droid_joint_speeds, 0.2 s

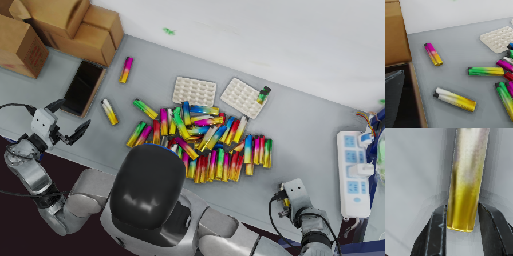R joints 33 -93 9 -11 54 11 26, 147 -302 20, 26 25 -93, 63 -77 -3, 20. L joints 16 20 75 -38 -19 47 -83, 167 289 170, 90 -35 -25, -35 -94 4, 82. Camera -75 -104 1261, 27 9 -96, 33 -94 0

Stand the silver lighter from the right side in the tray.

[-0.08, 0.07, 0.07, -0.01, -0.05, 0.01, -0.02, 0.59, 0.00, 0.00, 0.00, 0.00, 0.00, 0.00, 0.00, 0.00]
